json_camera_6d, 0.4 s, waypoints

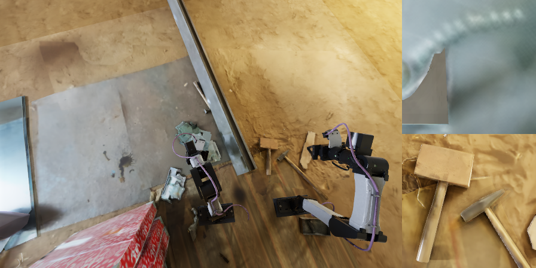R 562 66 804, -4 -16 99, 100 -9 3, 90. L -10 120 1151, 17 -10 98, 96 24 -14, 82. Camera 1204, 0 -30 -95
{"right": {"position": [0.562, 0.066, 0.804], "rotation": [-0.085, -0.984, -0.159, 0.995, -0.091, 0.030], "gripper": 0.090}, "left": {"position": [-0.010, 0.120, 1.151], "rotation": [0.218, -0.967, -0.132, 0.961, 0.237, -0.144], "gripper": 0.082}}

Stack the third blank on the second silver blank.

{"right": {"position": [0.562, 0.066, 0.804], "rotation": [-0.085, -0.984, -0.159, 0.995, -0.091, 0.030], "gripper": 0.090}, "left": {"position": [0.085, 0.171, 1.134], "rotation": [-0.219, -0.965, -0.147, 0.964, -0.237, 0.122], "gripper": 0.068}}
